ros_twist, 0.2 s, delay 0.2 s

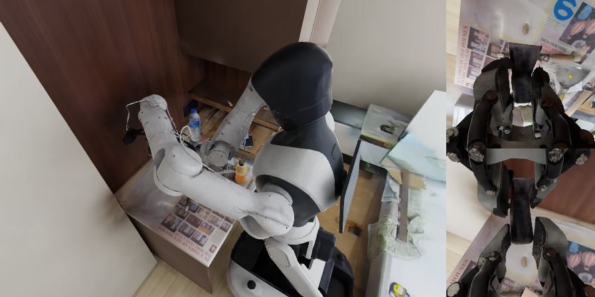R 500 128 297, 89 35 -29, 37 -93 1, 26. L 540 147 307, 13 5 -99, 38 -93 0, 22. Camera -55 583 1099, 34 -57 -74, -86 -52 0

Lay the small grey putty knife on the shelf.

right_twist: {linear: {x: 0.000, y: 0.005, z: 0.000}, angular: {x: 0.00, y: 0.00, z: 0.00}}
right_gripper: {position: 0.006}
left_twist: {linear: {x: 0.003, y: 0.010, z: 0.010}, angular: {x: 0.00, y: 0.04, z: -0.01}}
left_gripper: {position: 0.053}
